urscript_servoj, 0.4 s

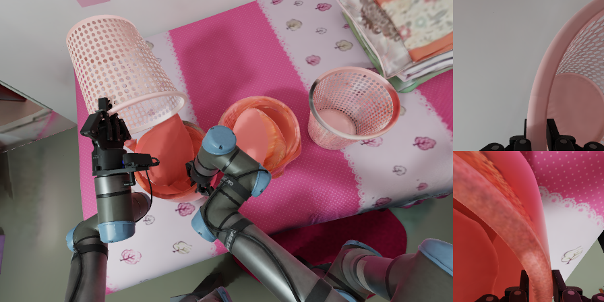R joints -51 -97 -104 -57 116 106, 449 94 252, -13 44 -89, -90 -42 -8, 25. L joints -72 -95 -115 47 66 74, 629 204 574, 96 -13 26, 23 -17 -96, 16. Camera 286 -77 988, 34 5 -94, -21 -97 -12
servoj([-0.8870, -1.6886, -1.8096, -0.9917, 2.0249, 1.8559]) # right
rq_move(182) # right
servoj([-1.2493, -1.6579, -2.0014, 0.8184, 1.1580, 1.2968]) # left
rq_move(207) # left

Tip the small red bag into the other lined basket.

rq_move(181) # right
servoj([-1.2447, -1.6777, -2.0567, 0.9836, 1.1566, 1.2835]) # left
rq_move(254) # left
